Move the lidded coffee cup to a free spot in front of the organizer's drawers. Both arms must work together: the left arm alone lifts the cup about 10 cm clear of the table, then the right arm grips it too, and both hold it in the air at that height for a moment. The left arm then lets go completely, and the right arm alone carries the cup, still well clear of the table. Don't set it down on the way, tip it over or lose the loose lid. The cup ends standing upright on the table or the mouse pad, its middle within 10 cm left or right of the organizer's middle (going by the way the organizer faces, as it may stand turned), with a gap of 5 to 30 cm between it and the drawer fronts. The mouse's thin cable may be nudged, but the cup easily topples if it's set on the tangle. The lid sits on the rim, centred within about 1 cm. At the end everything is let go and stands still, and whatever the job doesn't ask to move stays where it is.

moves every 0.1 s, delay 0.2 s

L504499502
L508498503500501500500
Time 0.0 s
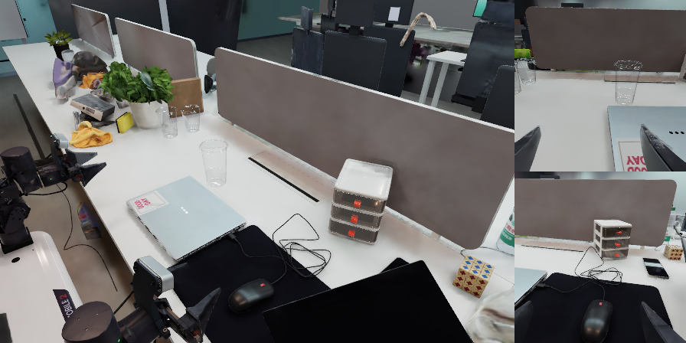C531 R474619353565497576576499435087 L383619462576500565565497424087

L515495507501502499500
L521493509502503499500
L528491512503505498500
L532489514504507497500
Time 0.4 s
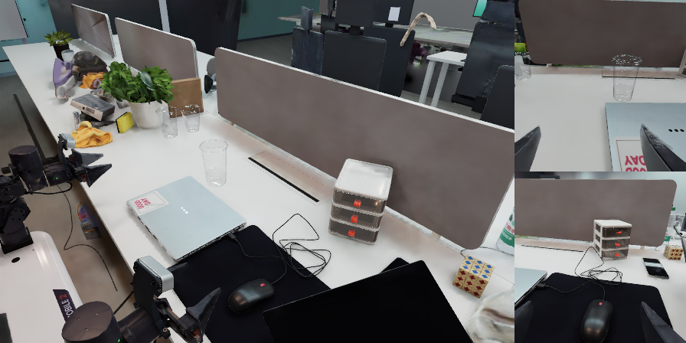C531 R474619353565497576576499435087 L390623465578507562563496422087

L539489517505509496500
L544492518505511497500
L551500521505514498500
L556506523505516498500
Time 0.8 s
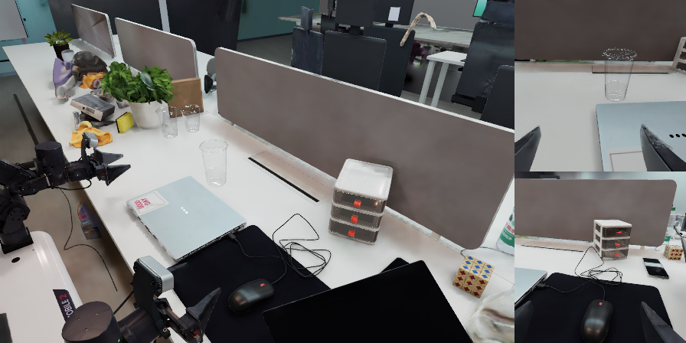C531 R474619353565497576576499435087 L402626471583509555556496417087

L558514524504517499500
L558517524503517499500
L557520523503515500500
L556523522502513500500
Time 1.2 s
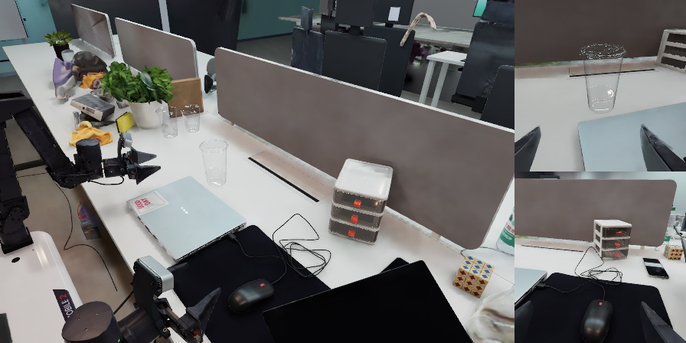C531 R474619353565497576576499435087 L424634481592509537538496407087

L550519517502508500500
L543515513501504500500
L530508509
L519504507
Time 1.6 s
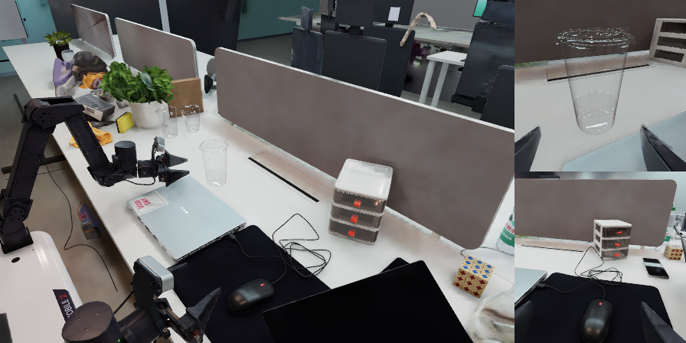C531 R474619353565497576576499435087 L444643488596509527527497404087

L508500505
L503499502
L501498501
L501497501
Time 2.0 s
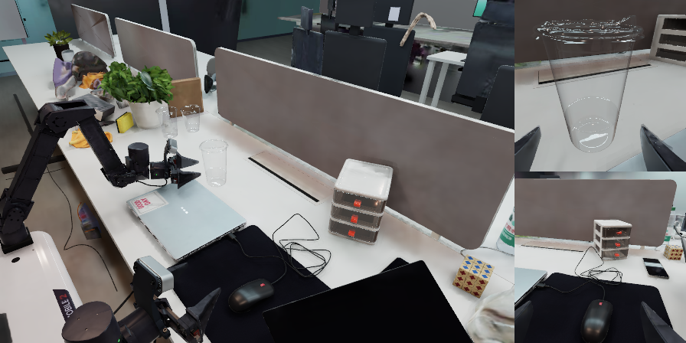C531 R474619353565497576576499435087 L449644490596510526527497404087

L501497501
L501497501
L501497501
L501497501
L501498500
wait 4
L507502503
L513505505
L523508507
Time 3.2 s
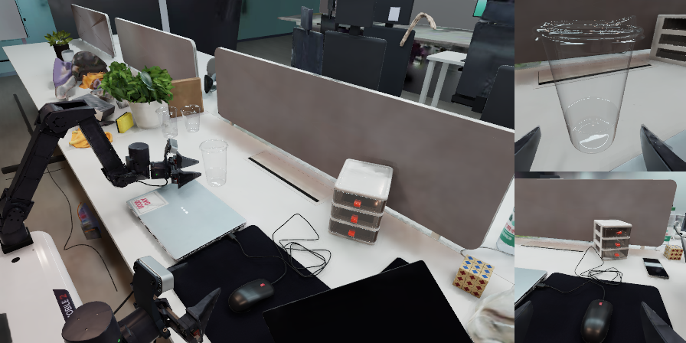C531 R474619353565497576576499435087 L450644490596509527527498404087

L531508509
L528505507
L521504505
L513503504
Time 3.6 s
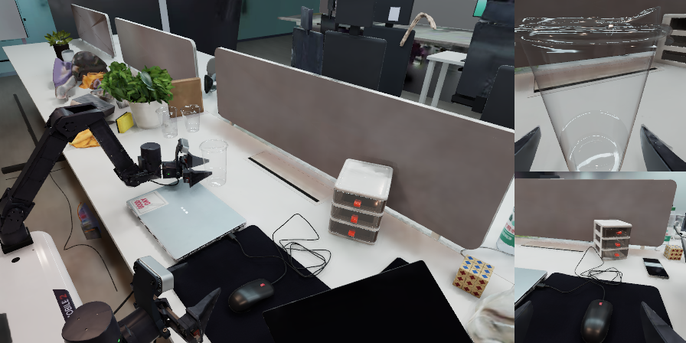C531 R474619353565497576576499435087 L460646493596509526526499404087

L508503504
L504503502500500501494
L501502500500500501494
L500502500500500500489
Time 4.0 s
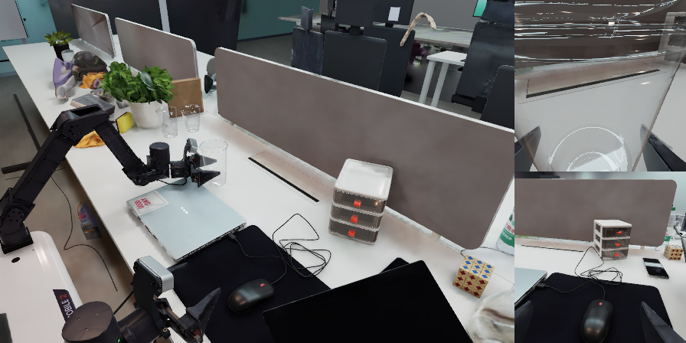C531 R474619353565497576576499435087 L464646494596509526527498404085

L500501500500500500489
L500500500500500500489
L500500500500500500489
L500500500500500500494
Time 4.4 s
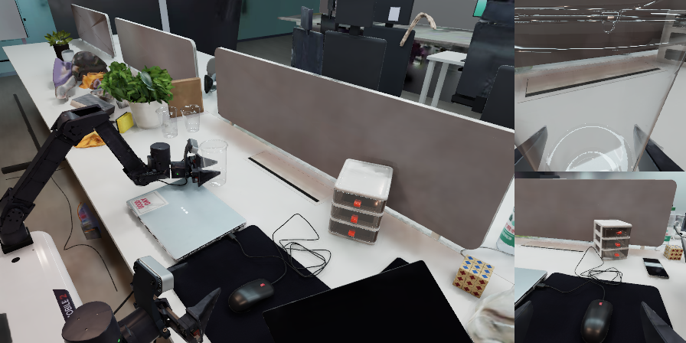C531 R474619353565497576576499435087 L464647494596510526527499404075

L500500500500500500494
R502499504500499500500 L500494500500500500494
R504498509500497500500 L500487500500500500504
R506494517501494499500 L501474496500505500500
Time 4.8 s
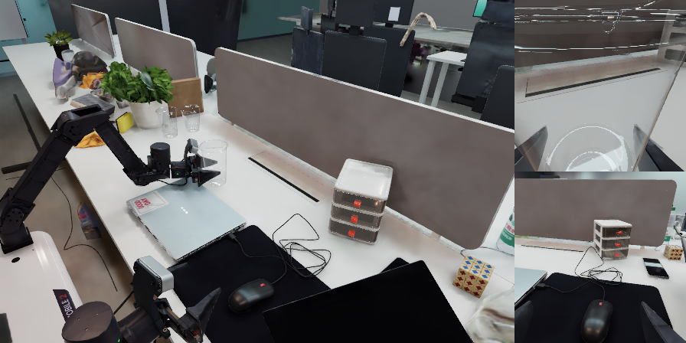C531 R474620353565499576576499435087 L464647494596510526527499404075

R507489524501491498500 L502461492501510498500
R509484535502486498500 L505452483502517497500
R511479543503482497500 L507450477502522497500
R510477552503475496500 L508458469502525498500
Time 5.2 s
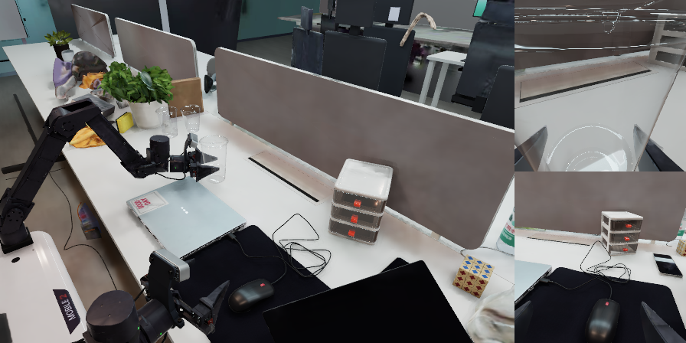C531 R478621362557504582582499443087 L465638492598512517517497402075

R509477558503470496500 L507466465501525498500
R506481560502467497500 L507474463501525498500
R503484559501467497500 L508477462501526498500
R501488557499467498500 L508479460501526498500
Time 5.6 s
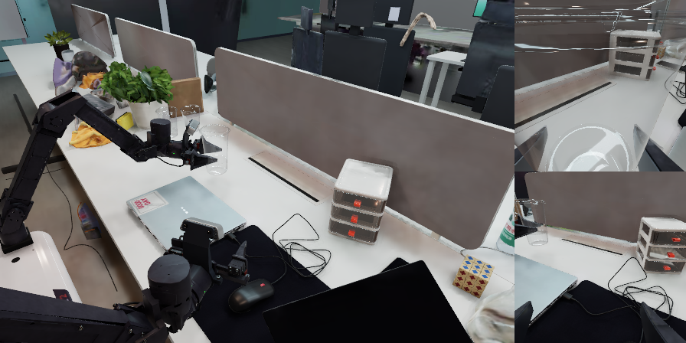C531 R483616383526504596596500474087 L468627481599511487487496401075

R499491557498467499500 L507483459501526498500
R496495558497467500500 L507491456501525499500
R495498559497467501500 L507493455501525499500
R493498561497468501500 L507494459500522499500
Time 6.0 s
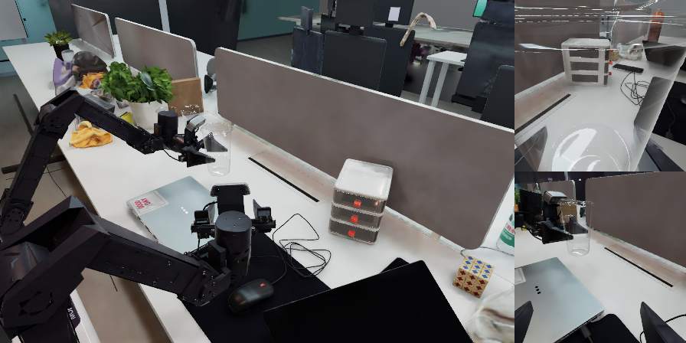C531 R485612406485505599599499515087 L471621467590510457458496410075

R491498562496469501500 L506495463500518499500
R489499554497477502500 L503497473500512499500
R489501543497484502500 L501496482501508498500
R492500529498491501500 L500496492501505498500
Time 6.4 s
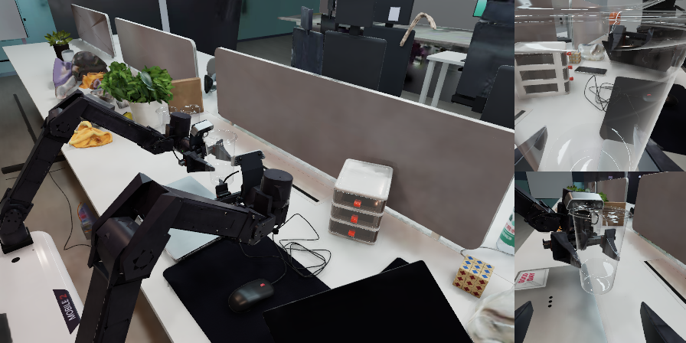C531 R484612431450507586586500550087 L474621452578509438438495421075

R494499518499496501500 L500495496501503498500
R497498508 L499495498
R498497503 L498495498
R499496500 L499495498
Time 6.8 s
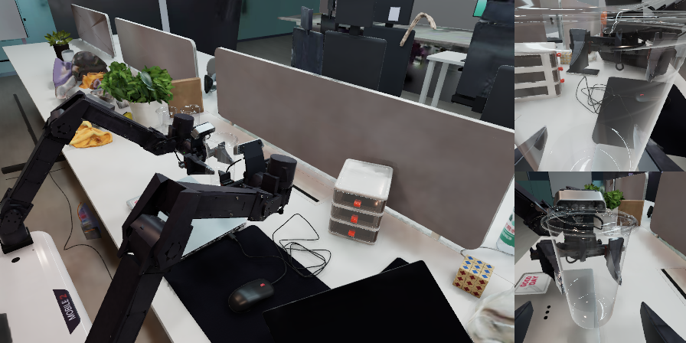C531 R482613439443508582582502557087 L475621451577509436437496423075

R498496500 L499495498
R498496500 L498495498
R499496500 L498495498
R499496500 L499495498
R498496500 L499495498
R498496500 L499495498
R499496500 L499495498
R499496500 L498495498
R498496500 L498496499
R498496500 L499497499
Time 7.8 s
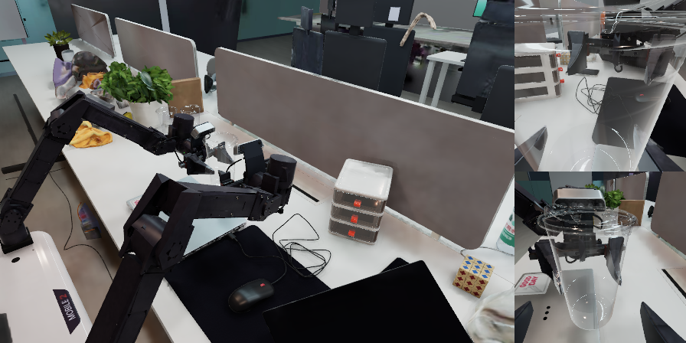C531 R482613439443508582582502557087 L475621450576509436436496423075

R499496500 L499497499
R499496500 L499497500
R498496500 L499497500
R498496500 L499497500
R499496500 L500497500
R499496500 L499497500
R498496500 L500497500
R499496500 L500498500
R499496500 L499498500
R498496500 L499498500
R498496500
R499496500
R493496506 L500498500
R488496512 L500498500
R480497524
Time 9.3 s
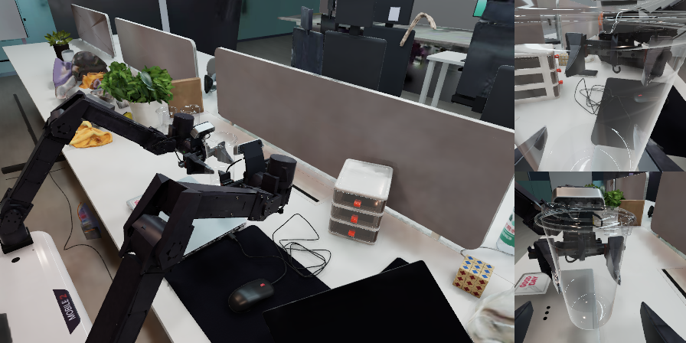C531 R481613440443508582582502557087 L475620450576509435435496424075

R476497531
R480497527
R486496521
R493496513
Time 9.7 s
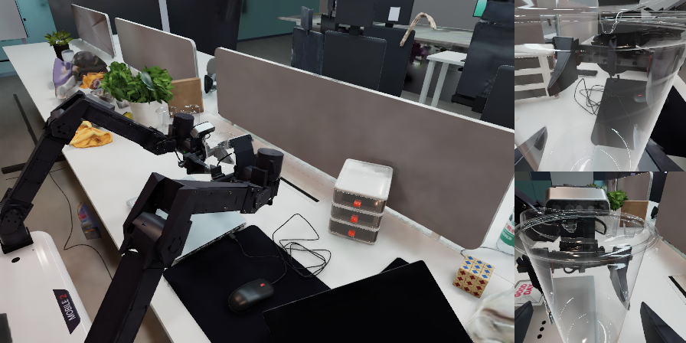C531 R473613449442508581582502558087 L475620450576508435435497424075

R496497508
R498498504499501500494
R498497502499500500494
R499497501499500500489
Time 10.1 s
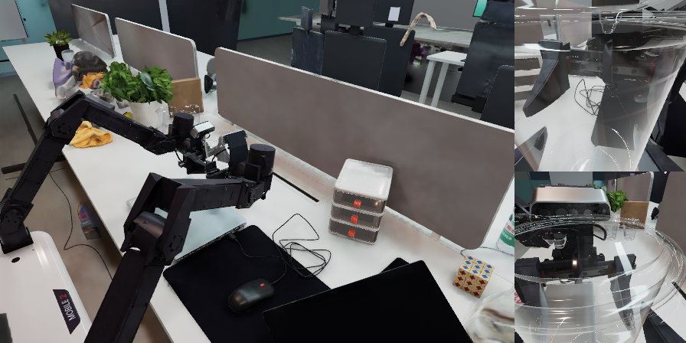C531 R472613453443508582582502557085 L475620450576508435435497424075

R499498501500500500489
R499498501500500500489
R499498500500500500489
R499498500500500500494
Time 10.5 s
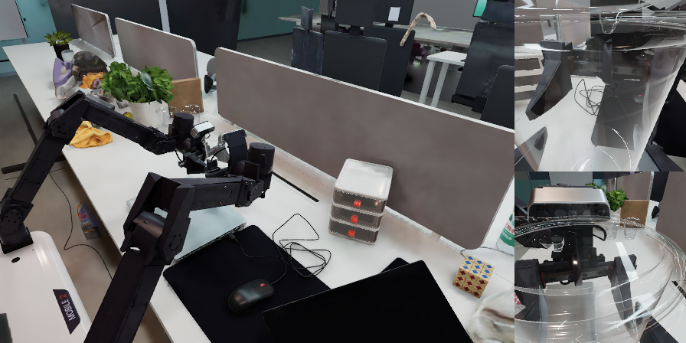C531 R472613453443509582582502557078 L475620450576508435435497424075

R499498500500500500494
R499498500500500500494
R499498500500500500504
R499498500
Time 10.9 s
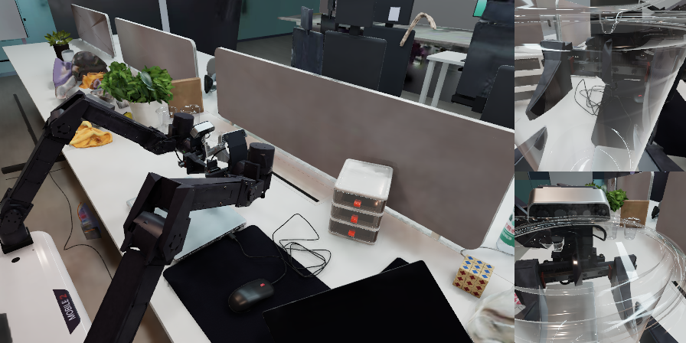C531 R472613453443509582582502557078 L474620450576508435435497424075

R499498500
R499498500
R499498500
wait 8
R500497500 L500503500500500500514
R500495500 L500505500500500500512
R500495500 L493505505500500501508
R501493500 L487507511
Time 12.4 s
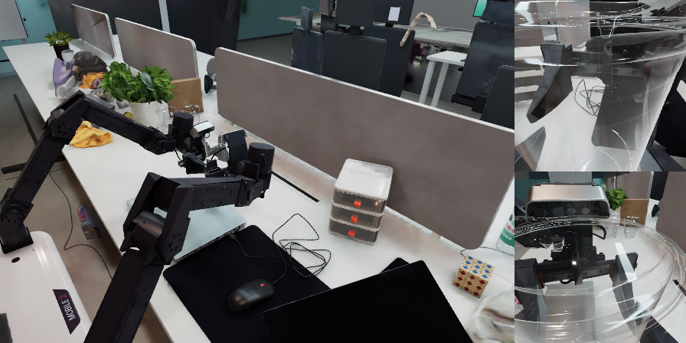C531 R471614453443510582582505557078 L475619450576508435435499424085

R507492494503500499500 L473507522498500503500
R512492488503500499500 L464505529
R522490476503503498500 L464505527
R531488467503507498500 L470505521
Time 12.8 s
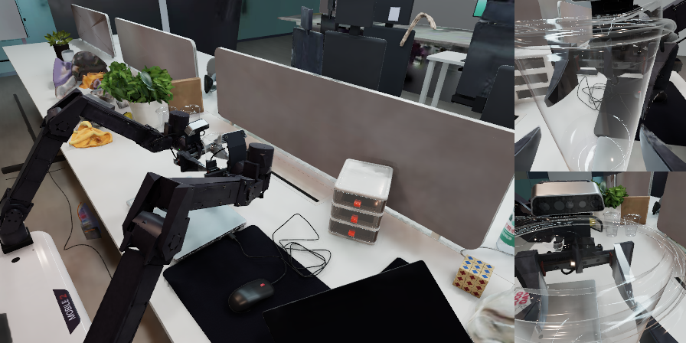C531 R473614451444510582583506555078 L465619460576508436436499423086

R538485460504516497500 L479506512
R540484457505524497500 L485506506498501502500
R541484460505530497500 L491506501
R541484464505531497500 L495505499498501502500
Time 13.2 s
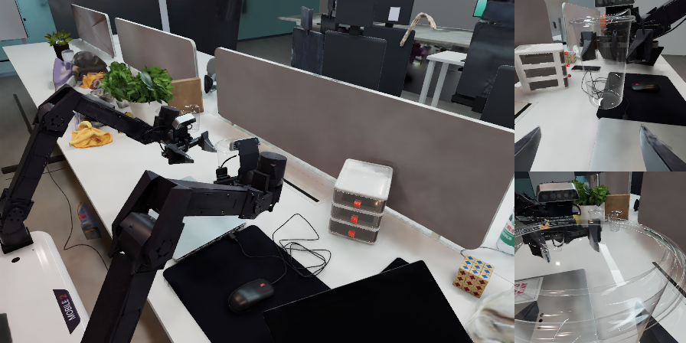C531 R485612437461511591592505539078 L459619465576508436436499423086

R541485467504532497500 L497504499498501502500
R541486468504532497500 L497504498498501502500
R541486469504532497500 L498504498498501502500
R541487470504532497500 L498504498498501502500
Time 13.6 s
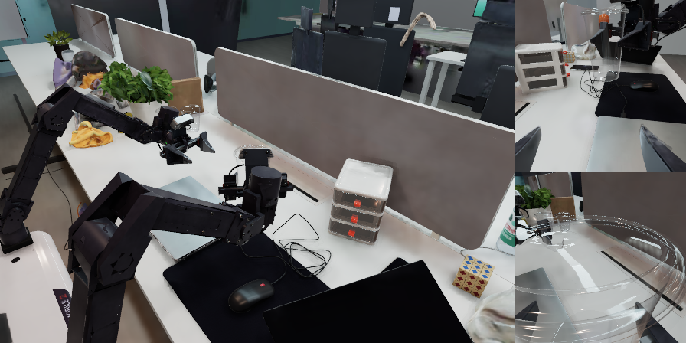C531 R499610424501512599600503499078 L458620465576508436435500424086

R541487470504532496500 L498503499498501502500
R541487470504533496500 L498504498497501502500
R542487469504533497500 L498504498497501502500
R543487469504533497500 L497505498498500502500
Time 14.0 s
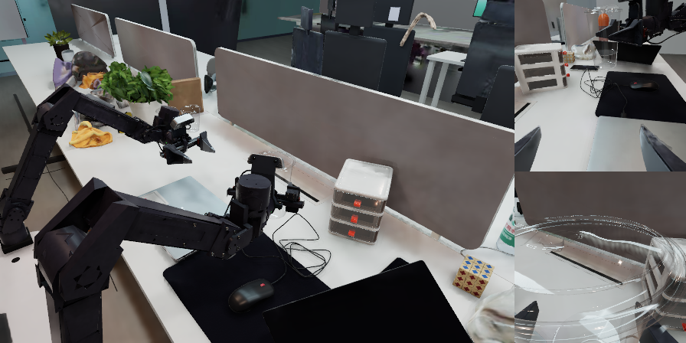C531 R512609413540512591592500460078 L458619465576508435435500424086

R543488470505533496500 L497506498497500503500
R544489469505533496500 L498505499497500503500
R547492469504533496500 L498504499498500502500
R550495469504533497500 L498504499
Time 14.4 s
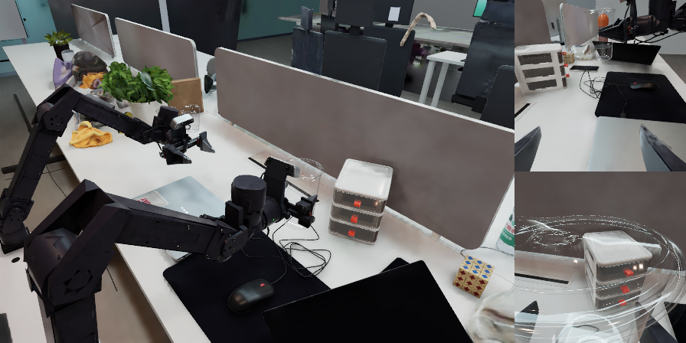C531 R528608402573510567568498426078 L458620465576507435435500424086

R552504469505532496500 L498504499498500502500
R553512468505531496500 L498505499498500503500
R542529475504522497500 L498505499498500503500
R530539483504513497500 L498504499498500503500
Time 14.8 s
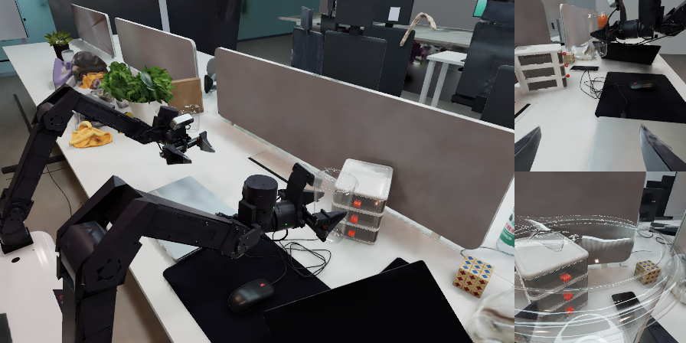C531 R546613392594509533534496406078 L458620465576508435435500424086

R517541491504505496500 L499503500
R509537496505502496500 L499503500
R505524498505501496500 L499504500
R503515498504500496500 L498504499
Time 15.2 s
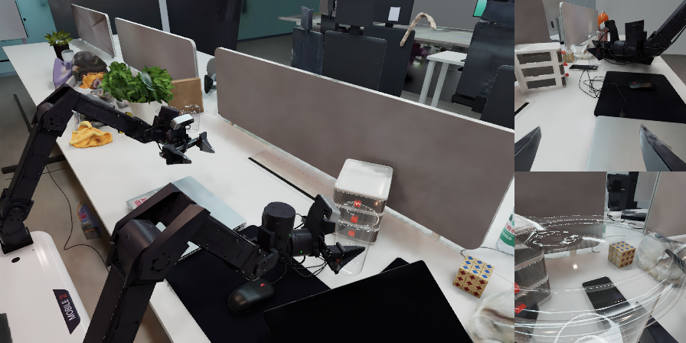C531 R553632387597510523523495403078 L458620465576508435435499424086

R503507498504501496500 L498504499498500502500
R503505498504500496500 L499504500498500502500
R503503498504500497500 L499504500498500502500
R503500498503500497500 L498505499497500502500
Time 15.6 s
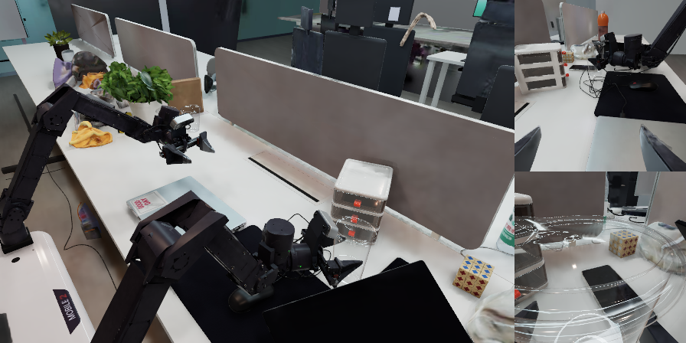C531 R553639388597509523523496403078 L458619465576508435435500424086

R503498498503500497514 L498505499497500502500
R502498498503500498509 L498505499498500502500
R502498498502500498506 L498505499498500503500
R502500499 L498506499497500503500
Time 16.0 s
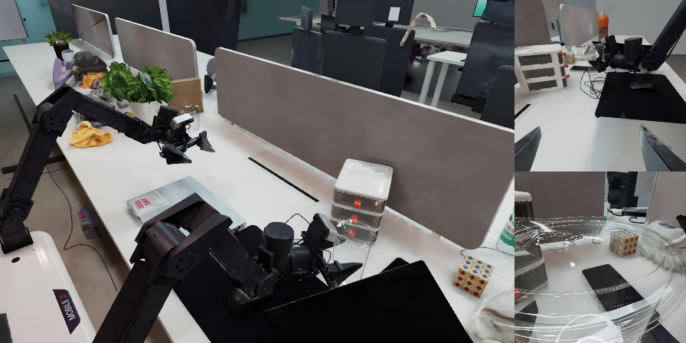C531 R554639387597506523523498403085 L458619465576507435435500424086

R502501499 L499505500498500502500
R502501499 L499504500
R494501497 L498505499497500503500
R486501495 L498505499497500503500
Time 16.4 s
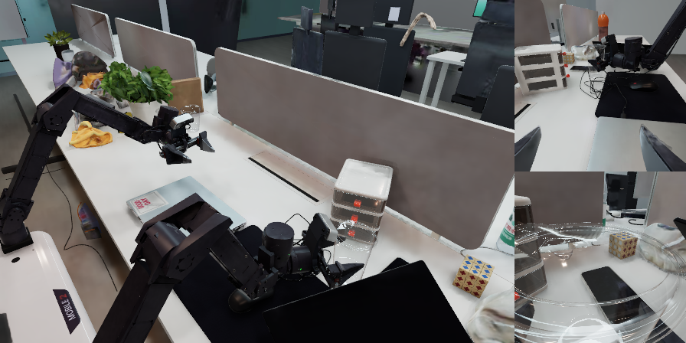C531 R554639387597506523523498403085 L458619465576508435435500424086

R472495492 L498505499498500503500
R463488490 L498505499498500502500
R463480490502501498500 L499505500498500502500
R467477490 L499504500
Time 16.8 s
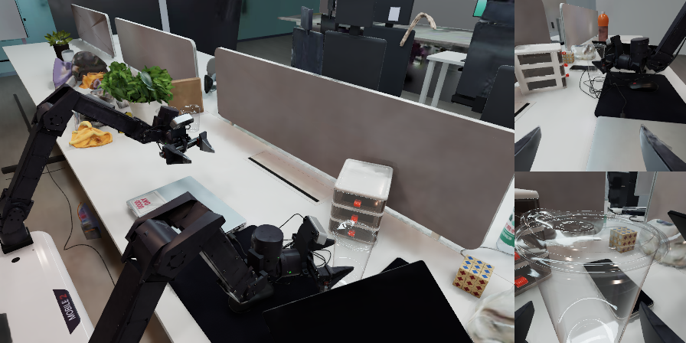C531 R544638385597507524524497403085 L458620465576508435435500424086

R478480491 L498505499497500503500
R487488493 L498505499497500503500
R496497495 L499505499497500503500
R500501496 L498505499498500503500
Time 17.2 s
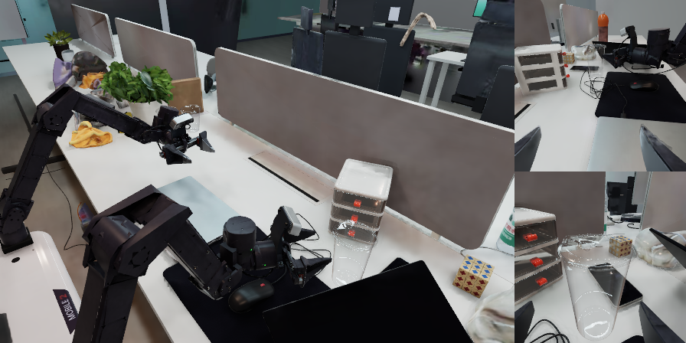C531 R534629383597505524524499403085 L458619465576508435435500424086

R501503497 L498505499498500502500
R501503497 L499505500498500502500
R501502497 L499504500
R501502497 L498505499497500503500
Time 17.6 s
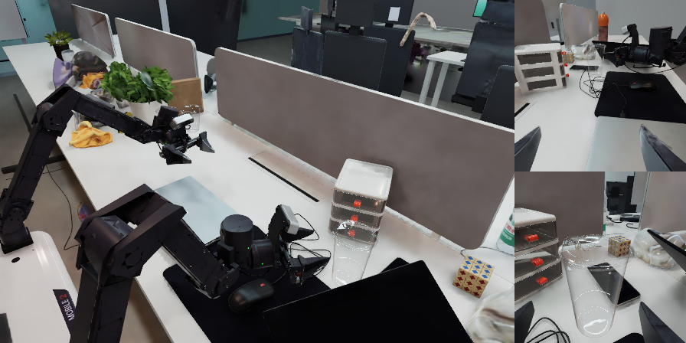C531 R533629383597505523524498403085 L458619465576508435435501424086

R501502497 L498505499497500503500
R501502498 L498505499497500503500
R501501498 L499505500498500502500
R501501498 L499505499498500502500
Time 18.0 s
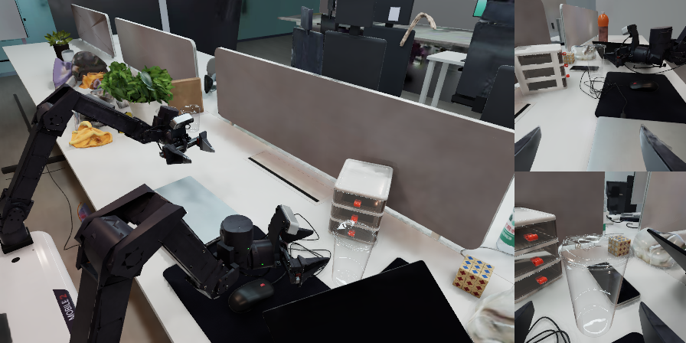C531 R533629383597505523524498403085 L458619465576508435435500424086

R501501498 L498505499498500502500
R501501498 L498505499497500503500
R501501498 L498506499497500503500
R501501498 L498506499497500503500
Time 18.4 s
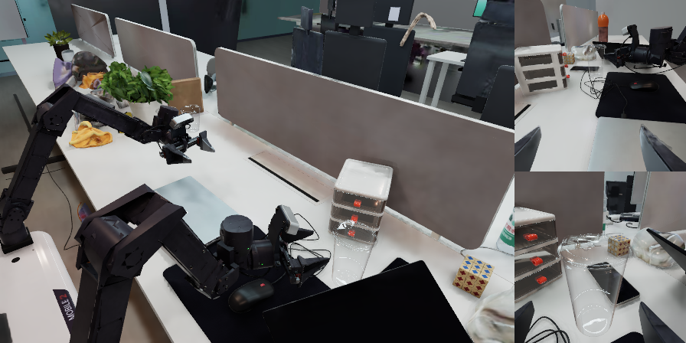C531 R533629383597505523523498403085 L458619465576507435435501424086

R502500498 L498506499498500503500
L498505499498500503500
L499505499498500503500
L499504500
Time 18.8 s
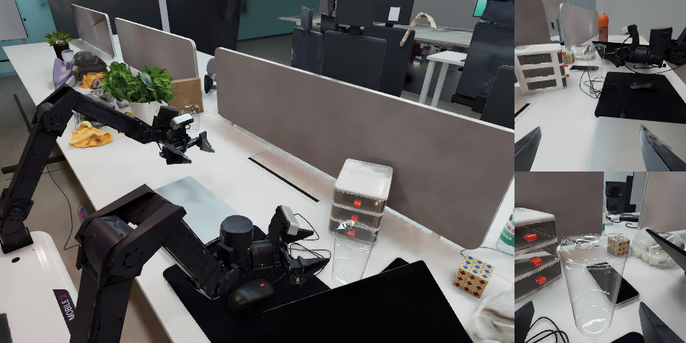C531 R533629382597505523523498403085 L458620465576508435435499424086

L499504500
L499504499498500502500
L499504499498500502500
L499505500498500502500
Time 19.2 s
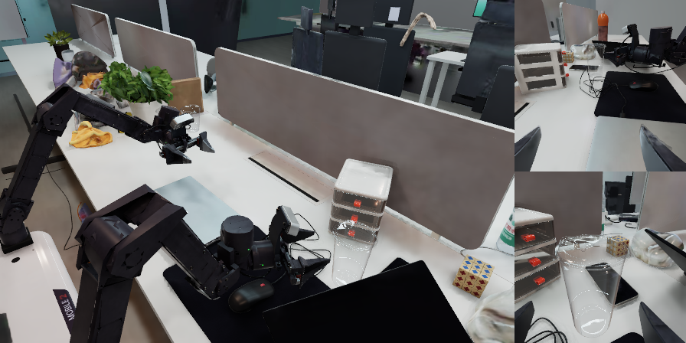C531 R533629382597505523523498403085 L458619465576508435435500424086

L498505499497500502500
L498505499497500502500
L498506499498500502500
L498506499498500503500
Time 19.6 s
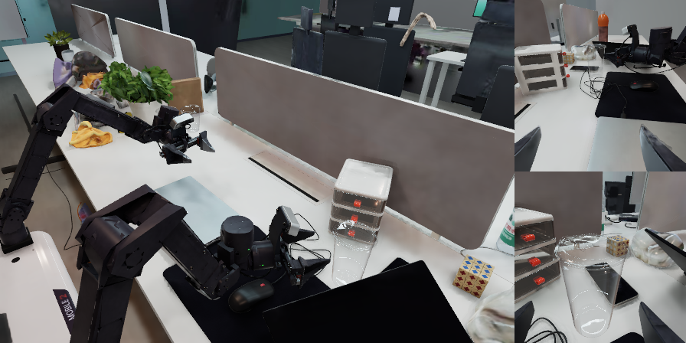C531 R534629382597505523523498403085 L458619465576507435435500424086

L498506499497500503500
L499505499497500503500
L499504500
L498505499498500502500
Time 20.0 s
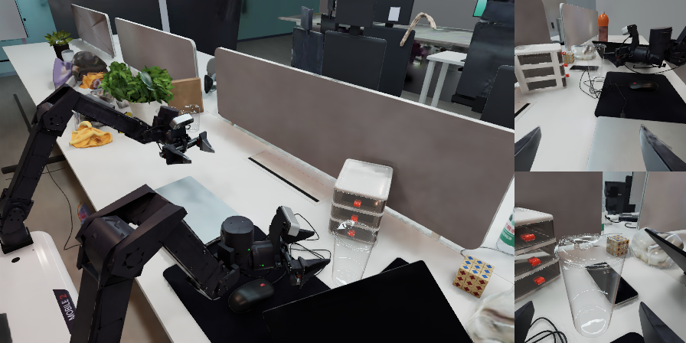C531 R534630382597505523523498403085 L458619465576507435435500424086

L498505499498500503500
L498505499498500503500
L499505500497500503500
L499504500
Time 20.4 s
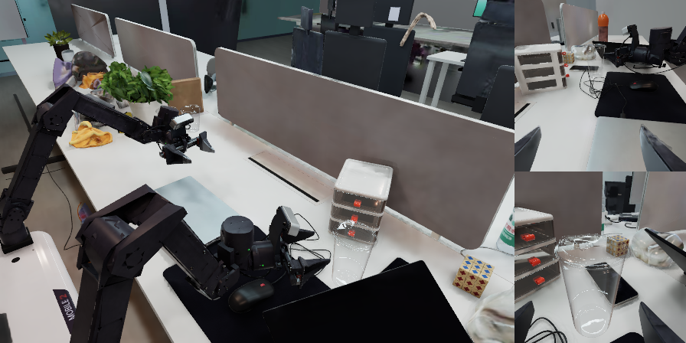C531 R534630382597505523523498403085 L458620465576508435435499424086

L499504500
L499505499
L498505499
L498505499
